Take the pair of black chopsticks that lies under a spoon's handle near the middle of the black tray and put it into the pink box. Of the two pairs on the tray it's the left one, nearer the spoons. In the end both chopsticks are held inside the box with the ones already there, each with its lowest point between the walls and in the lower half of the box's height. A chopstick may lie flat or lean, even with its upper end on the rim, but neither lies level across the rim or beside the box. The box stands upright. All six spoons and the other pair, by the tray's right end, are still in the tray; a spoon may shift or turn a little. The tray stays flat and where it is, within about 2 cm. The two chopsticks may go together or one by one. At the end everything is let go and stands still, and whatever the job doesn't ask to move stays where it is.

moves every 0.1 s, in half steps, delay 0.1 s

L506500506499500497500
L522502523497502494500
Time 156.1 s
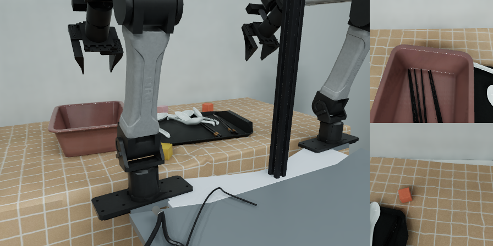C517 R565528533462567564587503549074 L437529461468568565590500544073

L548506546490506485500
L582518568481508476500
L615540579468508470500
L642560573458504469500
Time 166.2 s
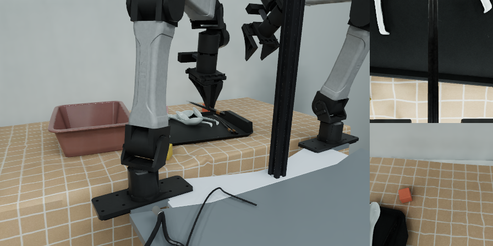C517 R565528533462567564587503549074 L517556455494598516591499540009

L403474503503494506491
L405474504503494506491
L405476504502494505491
L405476504502496505491
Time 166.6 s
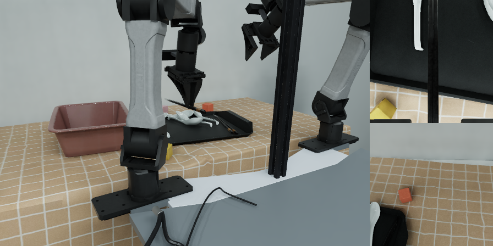C517 R565528533462567564587503549074 L500555458491598516587500550009

L406476502502496505491
L407476501503496504491
L409476502503496504491
L410476502503498504491
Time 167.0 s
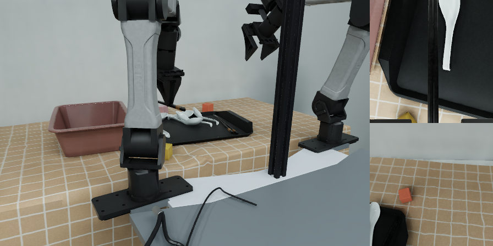C517 R565528533462567564587503549074 L485554460488598516582501557009

L414476504504498502491
L414474509505498503491
L416470514506498501491
L417468520508498502491
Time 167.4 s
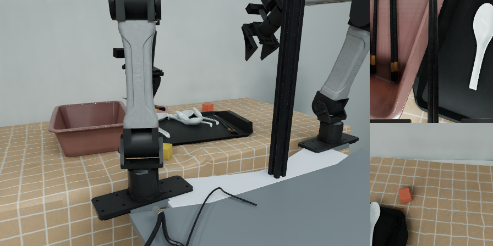C517 R565528533462567564587503549074 L472554459486598514578503563009

L416466526509498500491
L416472526506496501491
L416478526504496500491
L417478524504496500491
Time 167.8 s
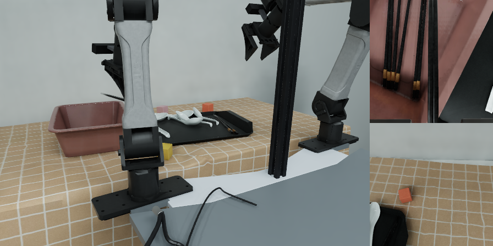C517 R565528533462567564587503549074 L458551461483597515573503568009

L421478522504496500491
L445478518
L455484517504502497491
L460488515504502497491
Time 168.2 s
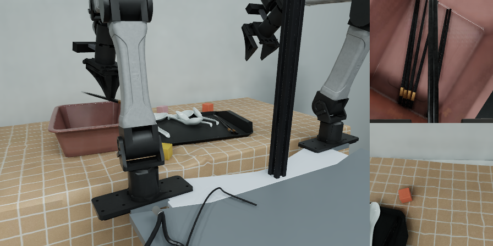C517 R565528533462567564587503549074 L444550463480597514567503574009

L459490514504500497491
L459490513
L470492514
L480496517505504498491
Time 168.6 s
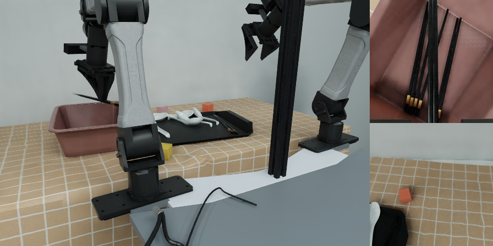C517 R565528533462567564587503549074 L439551463480597513565503576009

L483498518505506498491
L483502520505506498491
L481504519507506499491
L481504519507506499491
